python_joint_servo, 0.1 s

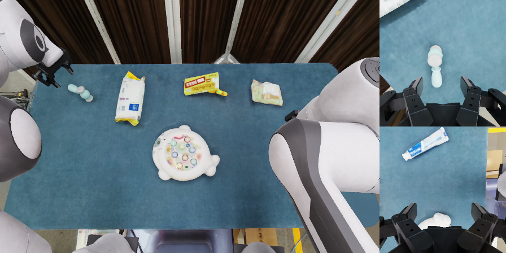R joints 0 -40 1 -155 -1 113 45, 324 -253 299, -3 -2 -100, -100 0 3, 85. L joints 9 26 14 -106 -6 131 100, 594 492 157, -1 2 -100, -88 48 2, 60. Camera 162 -4 856, 36 2 -93, 6 -100 1
right.servo_j([-0.006, -0.691, 0.009, -2.701, -0.013, 1.977, 0.786])
right.gripper.move(0.085)
left.servo_j([0.163, 0.452, 0.241, -1.843, -0.108, 2.278, 1.737])
left.gripper.move(0.060)

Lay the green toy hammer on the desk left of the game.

left.servo_j([0.195, 0.526, 0.217, -1.778, -0.140, 2.289, 1.796])
